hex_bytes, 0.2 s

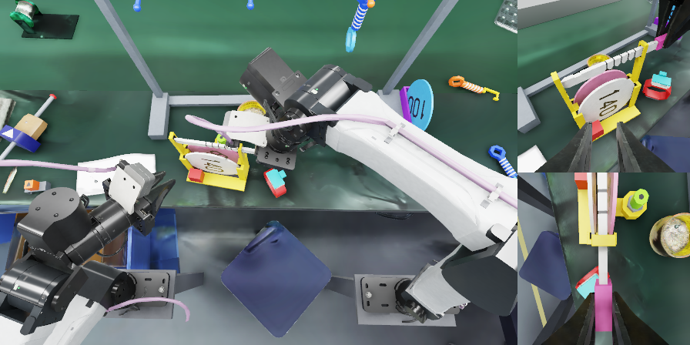R 4 540 213, -29 95 8, 17 -3 98, 12. L -185 527 151, 57 43 70, 77 1 -64, 20. Camera 715, -1 95 30, 100 2 0

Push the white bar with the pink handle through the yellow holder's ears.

7F47F57F7800800800FFF800800800800800800C75
